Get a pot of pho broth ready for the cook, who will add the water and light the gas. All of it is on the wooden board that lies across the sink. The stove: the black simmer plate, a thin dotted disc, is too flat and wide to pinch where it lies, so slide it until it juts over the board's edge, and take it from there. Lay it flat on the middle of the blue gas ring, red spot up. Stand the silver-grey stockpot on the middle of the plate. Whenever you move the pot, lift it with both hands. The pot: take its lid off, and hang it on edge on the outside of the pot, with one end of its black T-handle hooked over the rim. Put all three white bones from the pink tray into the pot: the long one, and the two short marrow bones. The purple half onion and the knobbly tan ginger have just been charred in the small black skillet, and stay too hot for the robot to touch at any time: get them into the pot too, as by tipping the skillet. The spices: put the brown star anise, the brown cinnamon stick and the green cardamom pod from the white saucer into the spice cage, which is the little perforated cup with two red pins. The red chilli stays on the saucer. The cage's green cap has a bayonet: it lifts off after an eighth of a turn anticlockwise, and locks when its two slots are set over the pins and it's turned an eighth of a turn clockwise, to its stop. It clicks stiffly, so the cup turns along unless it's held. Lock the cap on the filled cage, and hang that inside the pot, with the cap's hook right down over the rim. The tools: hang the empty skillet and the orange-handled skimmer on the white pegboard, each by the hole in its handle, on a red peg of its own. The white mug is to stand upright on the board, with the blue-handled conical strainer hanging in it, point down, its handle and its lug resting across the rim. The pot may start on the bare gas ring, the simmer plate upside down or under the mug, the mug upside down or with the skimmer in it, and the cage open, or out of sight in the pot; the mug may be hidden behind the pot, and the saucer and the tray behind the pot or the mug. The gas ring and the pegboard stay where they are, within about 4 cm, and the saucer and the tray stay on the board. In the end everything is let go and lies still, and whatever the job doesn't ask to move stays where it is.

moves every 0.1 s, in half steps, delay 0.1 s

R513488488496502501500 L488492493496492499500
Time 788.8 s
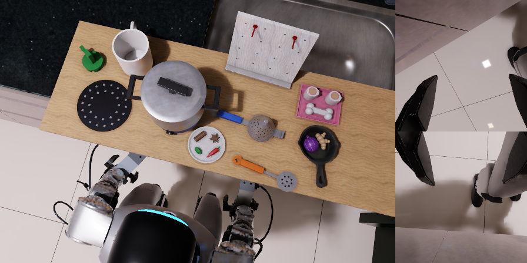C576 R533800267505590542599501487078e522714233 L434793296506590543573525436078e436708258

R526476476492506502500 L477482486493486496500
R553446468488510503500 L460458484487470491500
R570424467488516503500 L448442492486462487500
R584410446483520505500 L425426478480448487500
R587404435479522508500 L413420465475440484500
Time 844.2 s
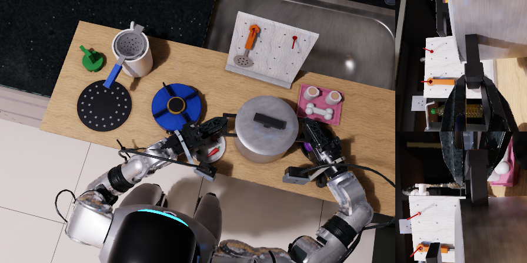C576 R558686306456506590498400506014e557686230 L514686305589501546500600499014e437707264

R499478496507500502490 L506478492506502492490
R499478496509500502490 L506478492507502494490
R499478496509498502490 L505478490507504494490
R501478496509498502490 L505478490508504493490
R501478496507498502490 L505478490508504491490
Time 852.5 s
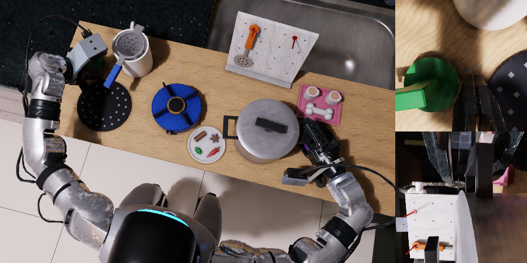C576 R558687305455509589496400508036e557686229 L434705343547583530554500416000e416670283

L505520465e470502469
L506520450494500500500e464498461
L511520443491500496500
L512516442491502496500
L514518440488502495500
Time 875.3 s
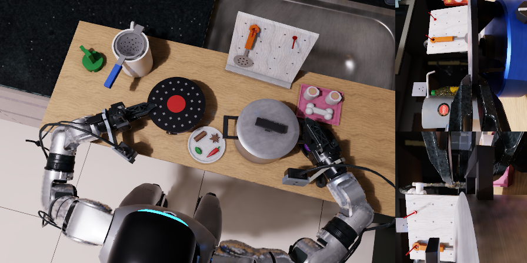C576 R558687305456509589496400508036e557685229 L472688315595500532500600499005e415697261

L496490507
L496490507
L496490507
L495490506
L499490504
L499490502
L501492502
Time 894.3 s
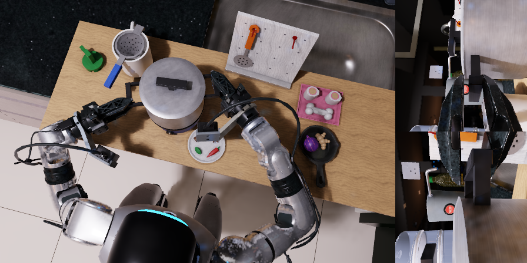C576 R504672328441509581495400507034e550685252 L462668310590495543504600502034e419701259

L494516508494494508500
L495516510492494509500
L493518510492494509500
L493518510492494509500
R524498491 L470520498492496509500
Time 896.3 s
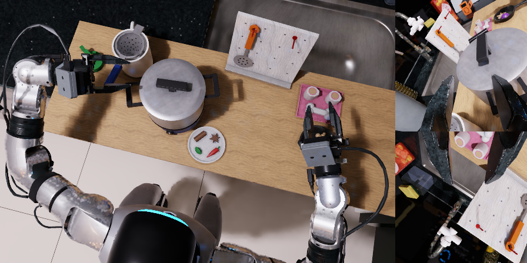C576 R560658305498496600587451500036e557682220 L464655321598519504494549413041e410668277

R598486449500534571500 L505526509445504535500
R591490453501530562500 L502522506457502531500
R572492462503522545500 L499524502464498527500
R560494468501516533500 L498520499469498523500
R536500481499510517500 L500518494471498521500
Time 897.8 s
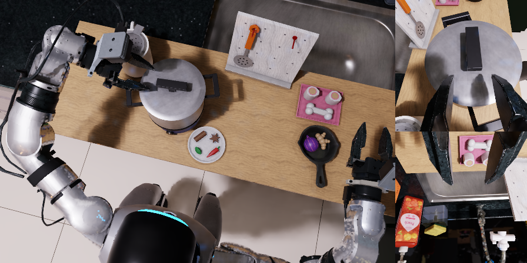C576 R581654293524500597597500476036e557681220 L473661321585550485483500401041e420649285

L491494498
L491494498
L491492498
L489492499
L491494498
L491492498
L491494498
L489492499
L491492498
L491492498
L491494498
L491492498
L491492498
L489492499
L491492498
L491492498
L491492498
L491492498
L505500494501498502500
L518506491501494502500
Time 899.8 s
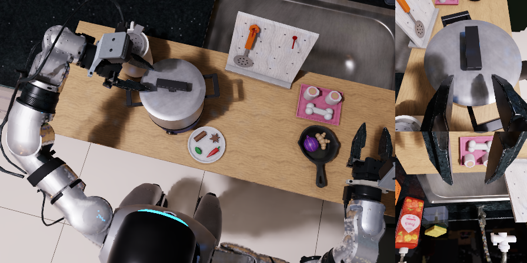C576 R582654293524501597597500476036e557681219 L473661321585551486484499401041e419649285

L530514489
L532516489
L533516491
L531516491
L521508494
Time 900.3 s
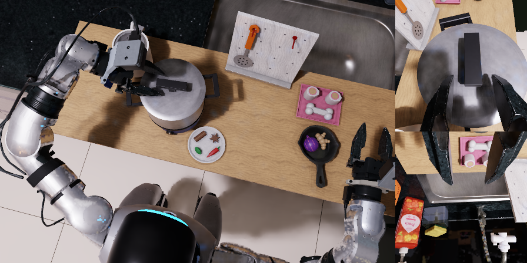C576 R582654293524501597597500476036e557681219 L480665319585552488486500401041e419650285

L510502497
L502498499499500498460
L499496498499500498460
L499498498499500498473
L498496499499500498483
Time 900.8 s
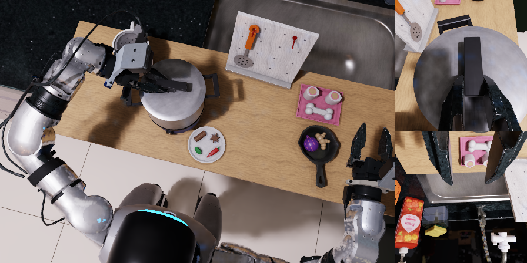C576 R582654293524501597597500476036e557681219 L481666318585552488486500401018e419650285

L498496501499500498483
L498496501499500498483
hold
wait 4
L499468498
L501440498501502498490
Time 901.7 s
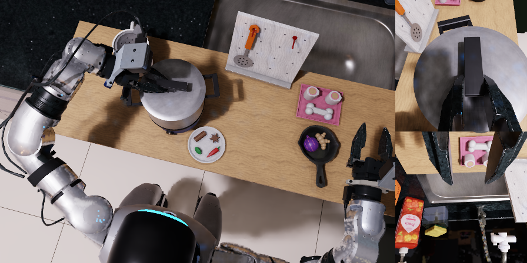C576 R582654293524501597597500476036e557681219 L481665318585551487485499401018e420649285

L501424504511498501490
L498426509518494505490
L498430528540486517490
L500436544558478527490
L499452563567478539490
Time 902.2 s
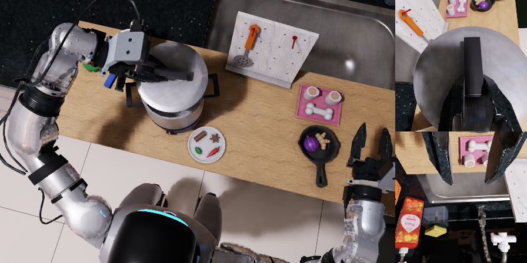C576 R582654293524501597597500476036e557681219 L482646320582557502487521403018e425642285

L498464573571480544490
L496476578572488548490
L492478573573496550490
L491488563569508553490
L489492555567514558490
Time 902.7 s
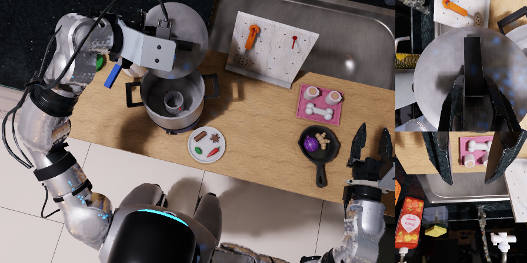C576 R582654293524501597597500476036e557681219 L483639333561570538476562425018e433635285

L489500543560524562490
L490506532552528566490
L488516522543532571490e525482493
L487522514538534572490e527480492
L487530506525536572490
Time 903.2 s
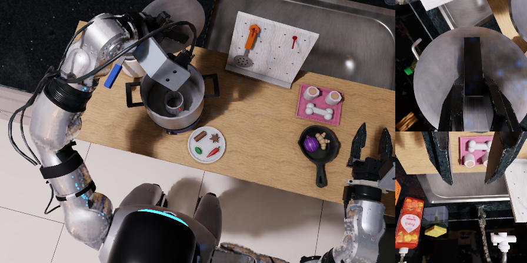C576 R582654293524501597597500476036e557681219 L484640337540576552434563458018e438633285

L486542502514534571490
L486540496505530561490
L484536494502526549490
L486536494498520536490
L488540495496514530490
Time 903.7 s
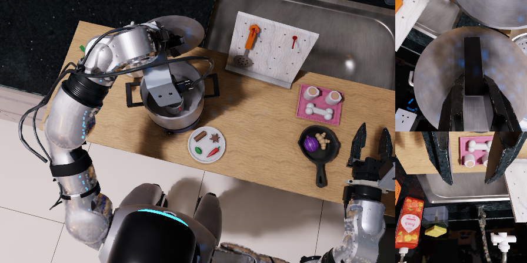C576 R582654293524501597597500476036e557681219 L483650335517585549405527486018e445632286

L491528498497506518490e505492494
L494514502501502510490e504490493
L493506504
L493502504
L495498504
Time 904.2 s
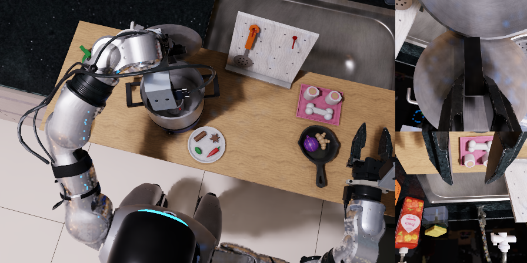C576 R582654293524501597597500476036e557681219 L482654334512587547402519490018e445631286

L495496504
L495496504
L495496506
L495496506
L495496506
L495496504
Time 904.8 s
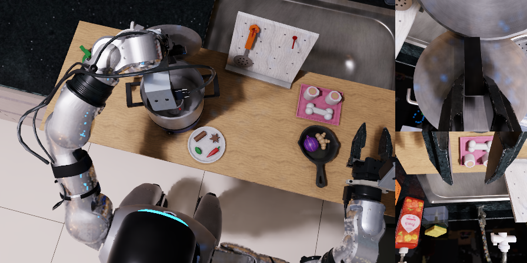C576 R582654293524501597597500476036e557681219 L482654334512587547402519490018e445631286

L495496504
L495496504
L495496504
L495496504
L495496504
L495496506
L495496506
L495496506
L495496504
L495496504
L497496503
L497494503
L497494503
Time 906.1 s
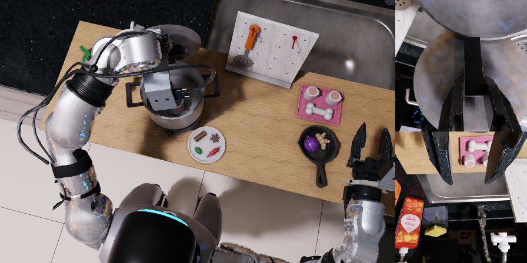C576 R582654293524501597597500476036e557681219 L482655335512587547402519489018e445631286

L497494503
L497496503
L499496502
L499506504500498500490
L501516504498496499490
L501522504
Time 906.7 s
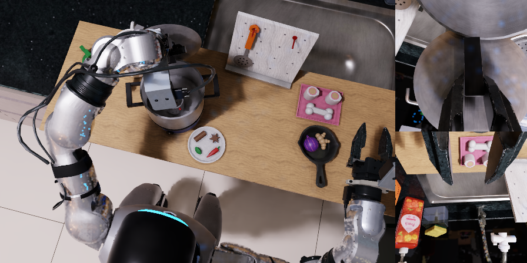C576 R582654293524501597597500476036e557681219 L483655335513588547403520489018e445632286

L497526503
L495526504
L495528504e490492493
L497528503e493490492
L496526501
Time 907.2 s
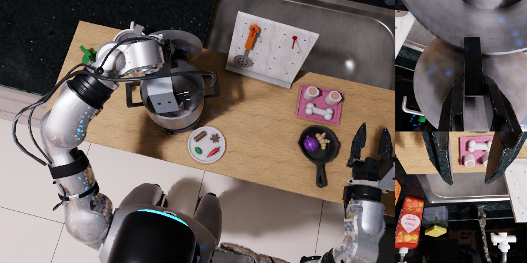C576 R582654293524501597597500476036e557681219 L483660335513588546403520489018e443632286

L495520504
L497506503
L497500503
L497500503
L497500503
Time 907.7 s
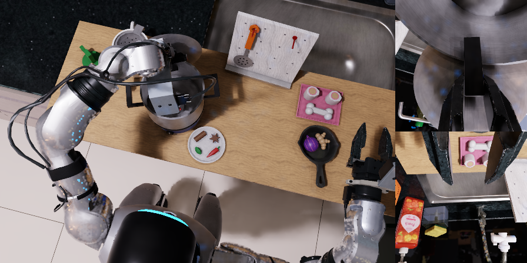C576 R582654293524501597597500476036e557681219 L482664335513588546403520488018e441631285

L497498503
L497498503
L497498503
L497500503
L497498503
L497498503
L497500503
L497500503
hold
L497498503
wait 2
L498502501
L496506501499500502490
L498506501499500502530
L498504501499500502530
L496504501499498502523
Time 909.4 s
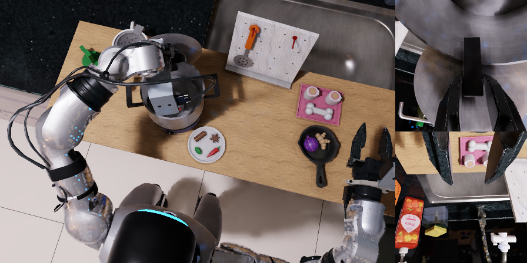C576 R582654293524501597597500476036e557681219 L482664335512588546403520488033e441631285

L497504503499498502505
L499504502
L498504501
L498504501
L498504501
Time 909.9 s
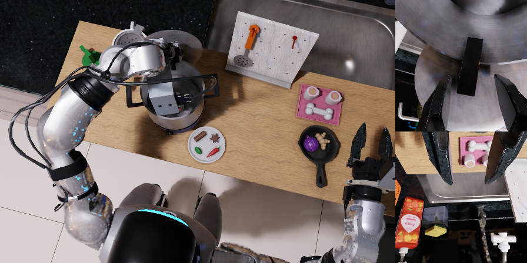C576 R582654293524501597597500476036e557681219 L482664335511588546403519488046e442631285

L498504501
L495484489
L491462477
L493446469497498497500
L493442469496498495500
L493460469491488477500
L493476469488478460500e454484470
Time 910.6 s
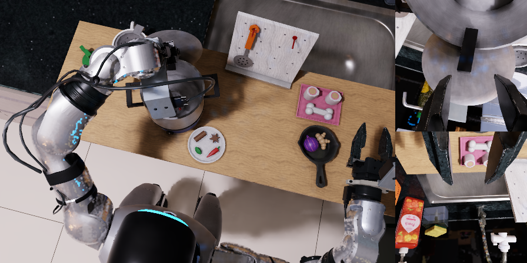C576 R582654293524501597597500476036e557681219 L481653329513588545404522485046e439628281

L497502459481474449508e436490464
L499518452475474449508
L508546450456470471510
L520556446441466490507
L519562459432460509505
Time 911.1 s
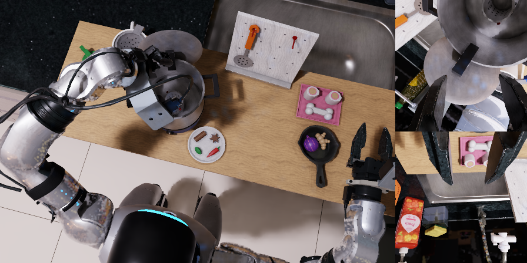C576 R582654293524501597597500476036e557681219 L480656320530590531420542458059e432627278

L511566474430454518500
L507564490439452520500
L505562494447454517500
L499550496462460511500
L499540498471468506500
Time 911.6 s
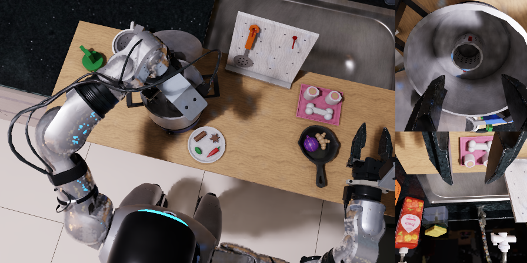C576 R582654293524501597597500476036e557681219 L483670317513599499433508426061e443629283

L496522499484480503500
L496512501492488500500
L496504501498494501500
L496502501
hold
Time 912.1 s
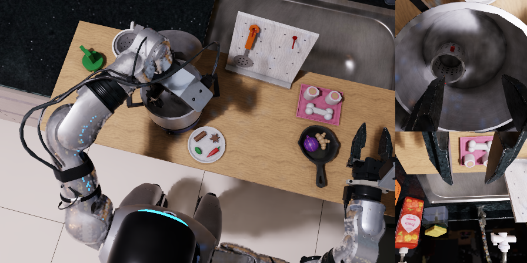C576 R582654293524501597597500476036e557681219 L482673316511599491442499419061e447630285

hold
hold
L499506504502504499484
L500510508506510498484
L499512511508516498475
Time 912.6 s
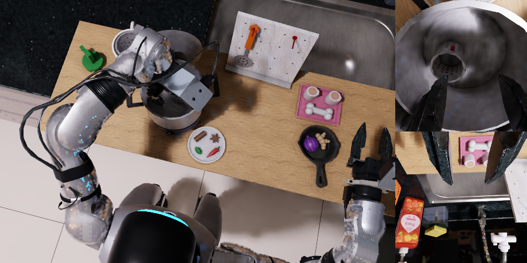C576 R582654293524501597597500476036e557681219 L482674317511599491442500419050e446630285

L499512511510518499483
L499518511510518499488
L501524510508516500495
L502530506504510501500e502500501
L503532503502506501500e506498498
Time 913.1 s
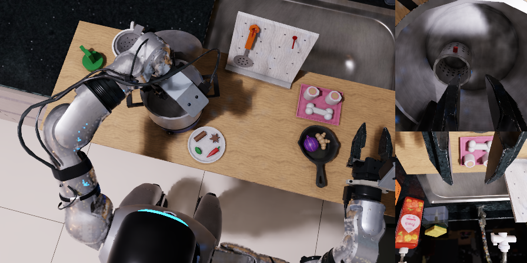C576 R582654293524501597597500476036e557681219 L482677319512599496433505426026e445631285

L502534499
L504534499
L504522499
L501512498
L500506500500500500474
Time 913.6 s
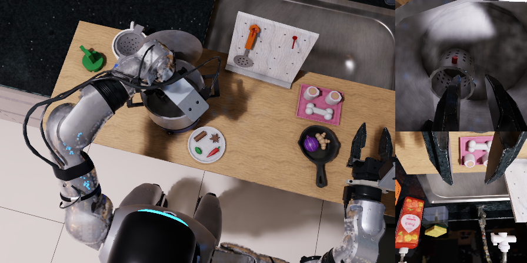C576 R582654293524501597597500476036e557681219 L483683319511599497431506428026e446631286

L499504498500500500474
L500502500500500500488
L498502499498500501495
L498502499498500501495
L498502501498500501495
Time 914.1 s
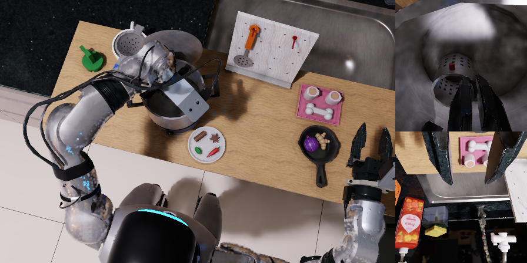C576 R582654293524501597597500476036e557681219 L483683319512599498431506428006e446631286

hold
hold
hold
hold
L498476494
L497452488
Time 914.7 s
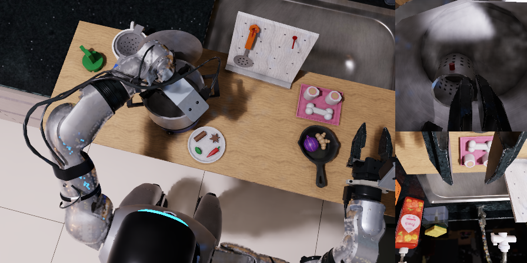C576 R582654293524501597597500476036e557681219 L483683319511599497431505428006e446631285

L496430487
L496422487
L508420485510506493495
L518418484519512488495
L547422459532520480495
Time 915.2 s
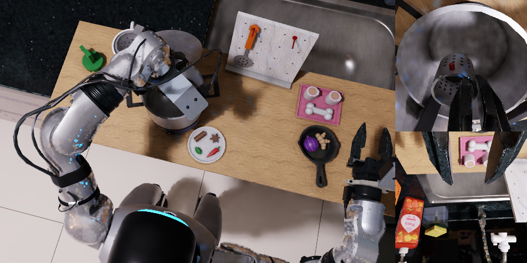C576 R582654293524501597597500476036e557681219 L483668316512599500430508429006e446627281

L567428435539526476495
L591468413524528483495
L604506407504526493495
L610548414485522506495
L607566423477516513495
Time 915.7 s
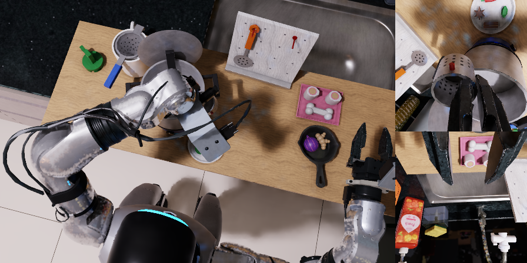C576 R582654293524501597597500476036e557681219 L501660300523596512419526448006e449621273

L600588434475512520495
L592594442475508522495
L571594457483506520495
L556592465488504516495
L530578475493504510495
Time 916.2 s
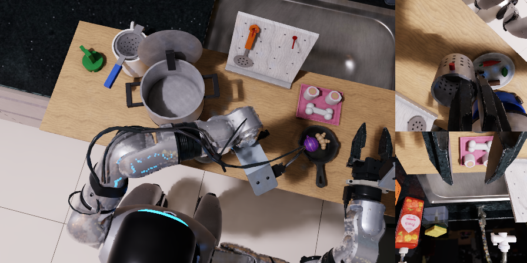C576 R582654293524501597597500476036e557681219 L521683285505600493411501455006e473630274

L513562488495502506495
L504550499
L499550502
L498532507
L496514507
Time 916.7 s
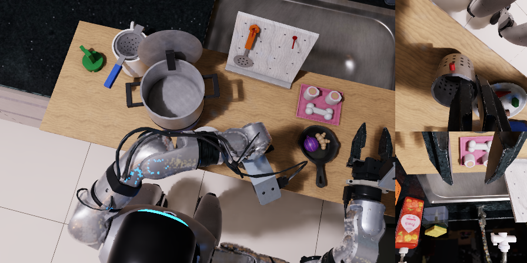C576 R582654293524501597597500476036e557681219 L524697281500599489410495457006e480638274

L498502507
L498500507
L498500509
L498500509
L498500507
L498498507
L498498507
L498498507
L498498507
L498498507
L498498507
L498498507
L498498507
L498498507
L498498507
L498498507
L498500507
L498500507
L498498507
L498498507
L499498504
L499498504
L499498504
L502510508
L503520510503496497495
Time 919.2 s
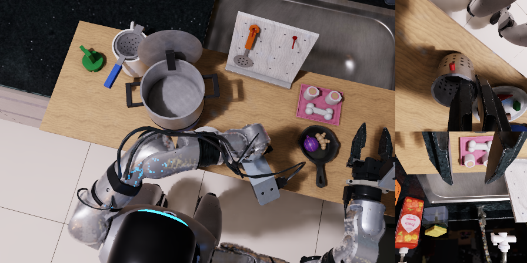C576 R582654293524501597597500476036e557681219 L523698281500599489410495457006e480638274

L503516510
L500508508
L500502506
L500502506
L497502505
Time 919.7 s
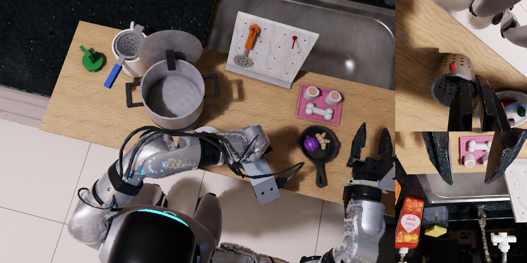C576 R582654293524501597597500476036e557681219 L524700282502600490410497456006e480639275

L497502505
L497502505
L497502505
L497500505
L497500505
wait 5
L501500502500500500517
L501500502500500500517
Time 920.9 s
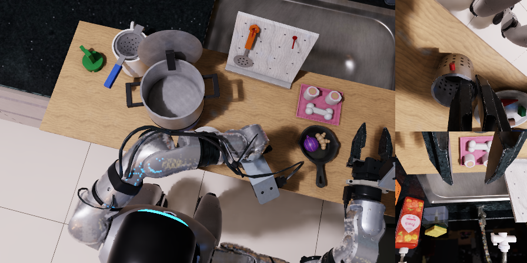C576 R582654293524501597597500476036e557681219 L524700282501600490411497455009e480639275

L501500502500500500512
hold
hold
L504498499
L504498499
R518534528494508523500 L503474497
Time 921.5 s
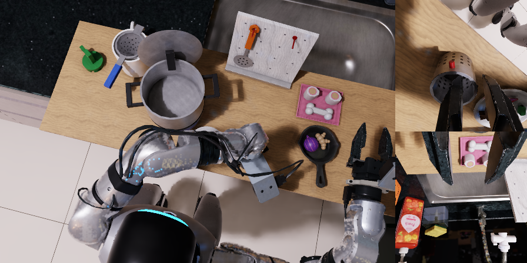C576 R582654293524501597597500476036e558681221 L524700283502600491411497455021e480639275

R535568556488518545500 L501450496
R514596583473516551507 L501426496495498497500
R487604591461512545507 L499416496490494495500
R455610590445504535506 L482404501472486483500
R441616586438500530500 L466396506456480471500
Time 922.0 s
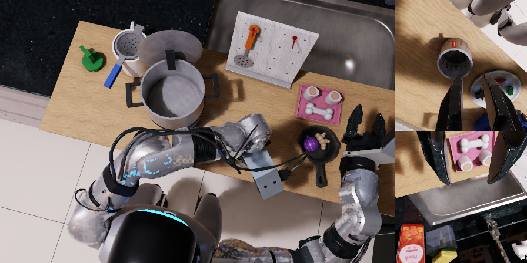C576 R583668309533525591590522462043e558678234 L522686284505599486413497451021e473635276

R427618573432498526500 L448402515448478459500
R425614563430498524500 L441426511448482457500
R425608544432498516500 L432434526455480446506
R439592526440500507500e455484584 L432442526461480443506
R463560509450500492500e462482563 L424448539470476438506
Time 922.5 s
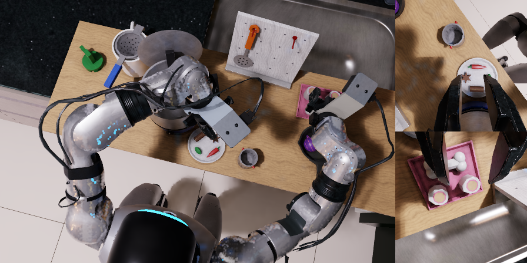C576 R570687321526564572587517453044e554673252 L508669293541582461427505432025e451631284

R482530503457498481500 L420448548475472436500
R503508497474500481500 L411454565486464435500
R498504501487498489500 L409460574491460440500
R495498504496498495500 L409472574496460449505
R492492507 L405478582497456455505e444546481
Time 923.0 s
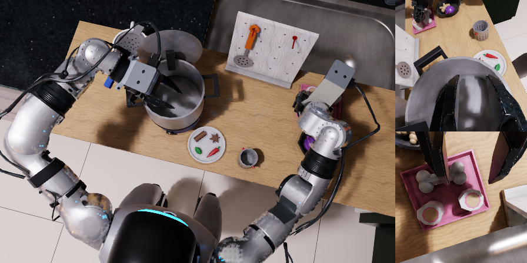C576 R567694321530578555587501451044e549670261 L485662311583548473460519410030e423640283

R490488509 L401488583498454463505e458542483
R490488509503496497500 L404486580501456468500
R490488509503496497500 L401492576503454474500
R490486509503496497500 L395506576500450479500
R490488509503496497500 L387522570494446485500
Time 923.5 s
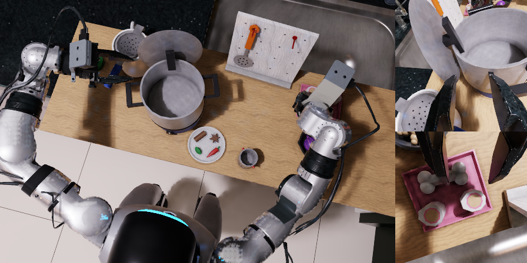C576 R567695321531578554587500450044e548670261 L459666330595530507502518402036e414649279

R490488509503496497500 L384532567489444491500
R490488509503496497500 L384542559486442494500
R490488509 L384550552484440496500
R490490509 L403552538484446496500e485532490
R490490509 L415548531484450496500e483528486
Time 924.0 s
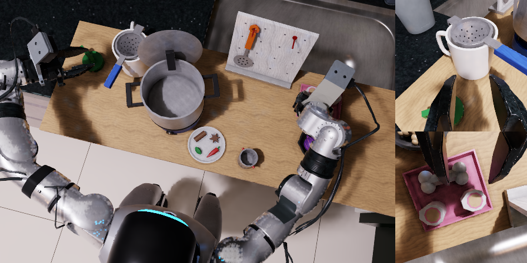C576 R567694321531578554587500450044e548670261 L432679342583533544545505411036e411655278

R490490509 L448532523493462496500
R490488509 L469516523499468496500
R490488509 L491504513501484496500
R492490507 L502498508503494495500
R492490507 L506490505505498494500
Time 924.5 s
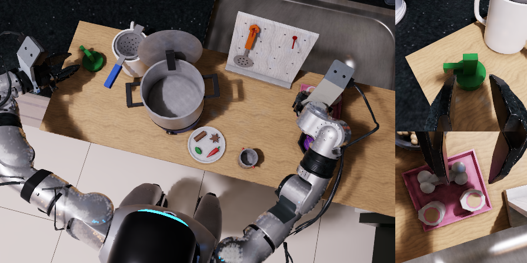C576 R567694321531578554587500451044e548670261 L421688345570539561566499425036e409658276

R492490507 L506490505505500494500
R492492507 L507488502503502495500
R492492507 L506488505503500495500
R492492507 L505490503
R492492507 L507488504505500494500
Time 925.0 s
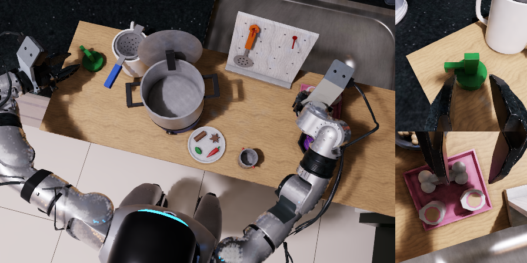C576 R567694321532578554587499451044e548670261 L420689345569538561566499425036e409659276

R492492507 L507488504505502494500
R492492507 L507488504505502496500
R492492507 L506488505505500496500
R492492507 L505488503
R492492507 L505488503
